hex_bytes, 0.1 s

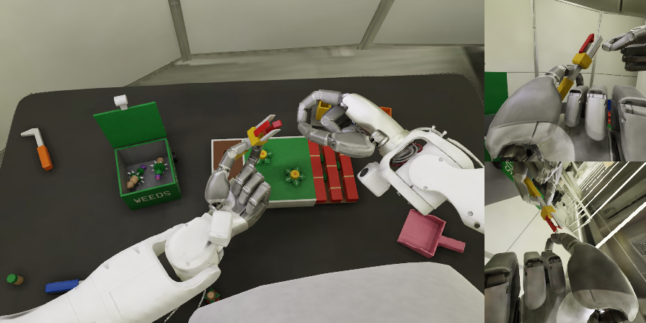R 93 504 327, -97 25 4, -4 1 -100, 0, tips -41 -88 189, -40 -90 189, -28 -73 100, -8 -77 94, 10 -85 84. L 11 565 320, 26 -71 66, 78 55 28, 10, tips -44 84 190, -45 103 189, -28 77 99, -7 79 94, 11 86 83. Camera 766, 0 89 45, 100 0 0

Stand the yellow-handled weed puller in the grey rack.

80680B8117F17F6809FFF800800800800800800800800800800800800800800800800800800800800800FFF800800800800800800800800800800800800800800800
